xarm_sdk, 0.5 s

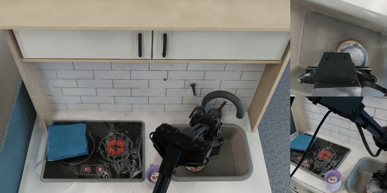R 311 -181 44, -2 -1 -100, -31 95 -1, 7. Camera -182 -16 945, 61 1 -79, 2 -100 0
arm.set_servo_cartesian([311.0, -180.9, 43.9, -179.6, -1.2, -162.0])
arm.set_gripper_position(129)

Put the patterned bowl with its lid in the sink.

arm.set_servo_cartesian([311.3, -182.0, 34.9, -179.9, -1.0, -162.6])
arm.set_gripper_position(349)
